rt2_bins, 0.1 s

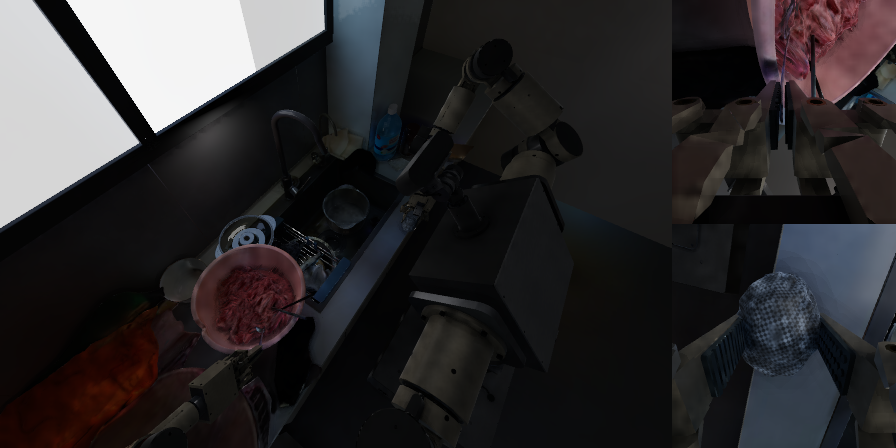R 238 -241 235, 5 15 -99, 97 24 9, 46. L 364 444 354, 7 -72 -69, 58 -53 61, 3. Camera 130 418 1132, 32 -45 -84, -82 -58 0

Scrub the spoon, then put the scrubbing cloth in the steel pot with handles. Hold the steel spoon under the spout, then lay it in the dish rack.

0 129 128 132 128 128 128 255 127 130 131 129 126 126 255
